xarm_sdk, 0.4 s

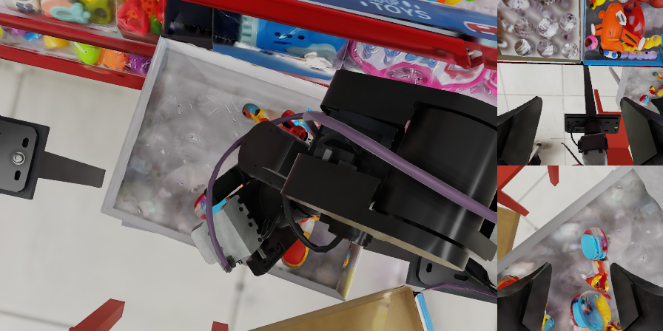R -6 -15 97, -42 56 -71, 71 69 13, 66. L 276 360 538, 45 1 -89, 3 -100 1, 87. Camera -5 5 948, 7 -2 -100, 22 -98 4
right.set_servo_cartesian([-5.6, -14.6, 96.7, 169.3, -43.7, 142.0])
right.set_gripper_position(647)
left.set_servo_cartesian([276.1, 360.4, 538.4, 179.6, -26.7, 1.7])
left.set_gripper_position(850)

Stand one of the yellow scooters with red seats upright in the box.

right.set_servo_cartesian([-0.9, -2.1, 103.2, 166.4, -45.8, 142.6])
right.set_gripper_position(657)
left.set_servo_cartesian([276.0, 360.3, 538.5, 179.6, -26.7, 1.7])
